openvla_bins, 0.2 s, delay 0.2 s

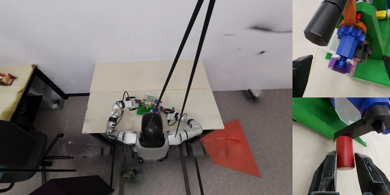R 164 117 1160, -77 -28 58, 12 -95 -30, 20. L -87 45 1097, 84 -14 52, 18 98 -2, 81. Camera 1119, -1 -49 -87

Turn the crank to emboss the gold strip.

125 133 111 127 128 127 0 128 128 128 128 128 128 255
